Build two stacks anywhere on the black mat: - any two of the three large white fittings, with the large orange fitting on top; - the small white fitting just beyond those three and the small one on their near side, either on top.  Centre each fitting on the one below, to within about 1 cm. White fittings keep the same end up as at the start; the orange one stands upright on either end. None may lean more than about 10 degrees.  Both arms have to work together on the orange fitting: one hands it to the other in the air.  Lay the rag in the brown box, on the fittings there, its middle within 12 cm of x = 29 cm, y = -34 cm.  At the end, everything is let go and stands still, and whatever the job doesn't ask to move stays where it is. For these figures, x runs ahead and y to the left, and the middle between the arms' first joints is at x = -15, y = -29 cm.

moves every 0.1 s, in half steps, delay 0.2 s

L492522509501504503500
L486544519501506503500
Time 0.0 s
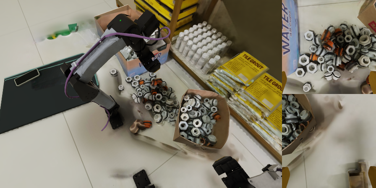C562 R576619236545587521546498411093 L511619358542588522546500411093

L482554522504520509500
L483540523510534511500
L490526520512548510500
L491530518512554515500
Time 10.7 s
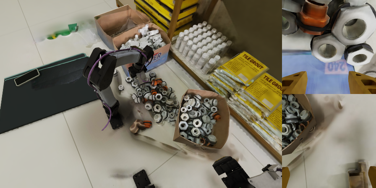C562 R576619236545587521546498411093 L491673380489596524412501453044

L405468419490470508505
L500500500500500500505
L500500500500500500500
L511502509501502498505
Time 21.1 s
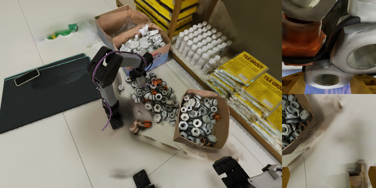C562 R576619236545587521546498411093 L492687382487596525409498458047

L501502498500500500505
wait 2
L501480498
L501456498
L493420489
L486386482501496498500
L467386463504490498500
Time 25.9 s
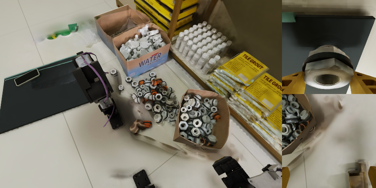C562 R576619236545587521546498411093 L417676354475596487536497407047

L496496500
L496496500
L497496501
L497496501
L497496501
L496496500
L496496500
L497496501
L497496501
L497496501
L497496501
L497496501
L497496501
L497496501
L497496501
L499496502
L499496502
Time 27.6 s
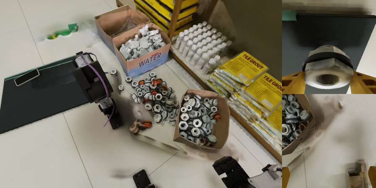C562 R576619236545587521546498411093 L417676354475596488537498407047

L499496502
hold
L499496502
L499496502
L499498502
L499506502
L498514503
L499518502
L500524500
L501526498
L501524498
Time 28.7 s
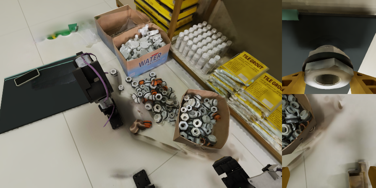C562 R576619236545587521546498411093 L416677355474596489537499407047

L501524498
L501524498
L501520498
L501514498
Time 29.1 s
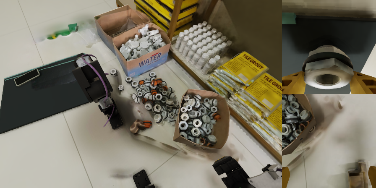C562 R576619236545587521546498411093 L416680355474596489537500407047

L501510498
L502510497
L502510497
L502510497
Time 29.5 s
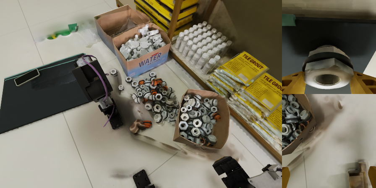C562 R576619236545587521546498411093 L416681355474596489537500407047

L503510495
L503510495
L503510495
L503510495
L503510495
L502508497
L501504498
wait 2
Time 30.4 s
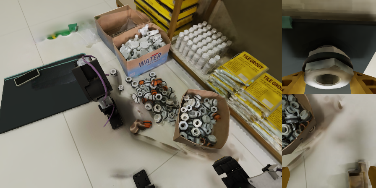C562 R576619236545587521546498411093 L417682355474596489537499407046

hold
L500502500500500500518
L500502500500500500518
L500502500500500500511
hold
